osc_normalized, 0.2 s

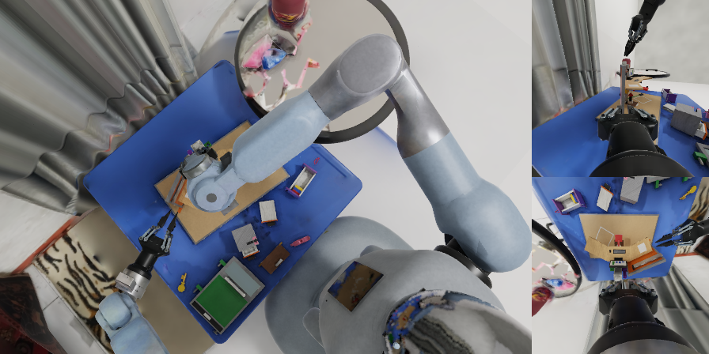R 551 16 259, 48 -9 -87, 18 98 -1, 18. L 513 172 101, 30 -92 -25, -95 -31 0, 18. Camera 267 52 1304, 10 -11 -99, -73 -69 0

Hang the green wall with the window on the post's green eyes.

[0.007, -0.092, 0.125, 0.000, -0.005, -0.003, 0.65, -0.068, 0.076, 0.069, 0.038, -0.029, -0.082, 0.64]
